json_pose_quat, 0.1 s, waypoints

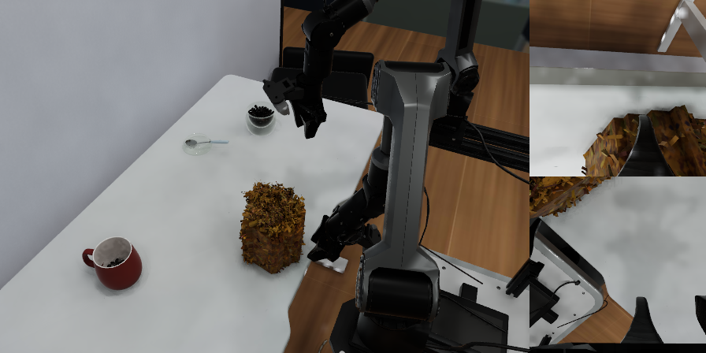R 274 -85 212, -1 1 -100, 72 -70 -1, 46. L 162 98 38, 49 20 -85, -20 97 11, 46. Camera 39 618 780, 31 -64 -71, -90 -43 0
{"right": {"position": [0.274, -0.085, 0.212], "rotation": [0.004, -0.922, -0.388, 0.002], "gripper": 0.046}, "left": {"position": [0.162, 0.098, 0.038], "rotation": [0.263, -0.082, 0.958, 0.081], "gripper": 0.046}}

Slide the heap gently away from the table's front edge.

{"right": {"position": [0.290, -0.132, 0.210], "rotation": [0.000, -0.932, -0.363, 0.000], "gripper": 0.052}, "left": {"rotation": [0.261, -0.085, 0.958, 0.080], "gripper": 0.047}}
